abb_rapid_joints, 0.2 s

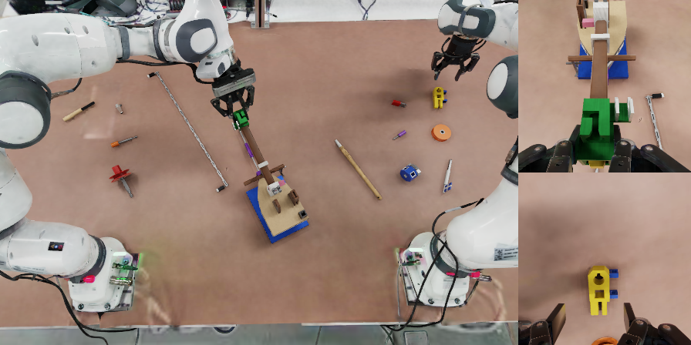R joints -3 39 -11 -88 -1 112 1, 620 -675 94, -28 -9 -96, -17 -98 14, 63. L joints -5 29 -39 -99 -11 111 118, 399 77 205, -47 -23 -85, -43 90 -1, 32. Camera -85 18 1042, 34 0 -94, -1 -100 -1
T_ROB_R: MoveAbsJ [-2.5,39.1,-10.6,-87.5,-0.9,112.0,0.7], vmax, fine, tool0;
T_ROB_R: g_MoveTo 63.0;
T_ROB_L: MoveAbsJ [-4.9,29.2,-39.0,-99.3,-10.6,110.9,118.0], vmax, fine, tool0;
T_ROB_L: g_MoveTo 32.1;

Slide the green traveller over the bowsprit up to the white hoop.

T_ROB_R: g_MoveTo 62.9;
T_ROB_L: MoveAbsJ [-5.3,28.6,-39.3,-100.6,-10.9,111.9,117.0], vmax, fine, tool0;
T_ROB_L: g_MoveTo 0.0;
